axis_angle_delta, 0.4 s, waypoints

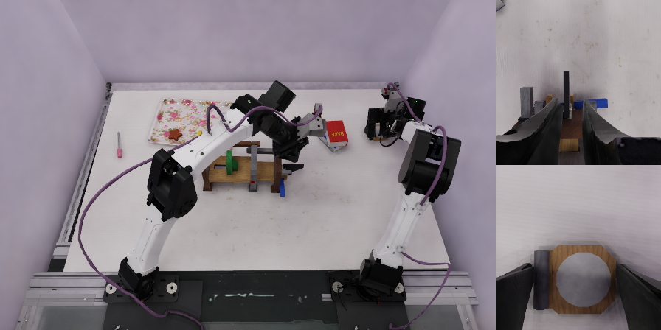R 544 -448 21, 75 10 -65, 13 -99 -1, 78. L 327 -118 175, -5 -72 -70, -100 3 4, 22. Camera -189 24 952, 53 -1 -85, 0 -100 0

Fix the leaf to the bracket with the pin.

right position: 0.0 3.6 5.6; rotation: 0.23 0.72 -0.65 3.3; gripper: 3.7
left position: 1.0 4.6 4.8; rotation: -0.24 0.84 0.49 17.1
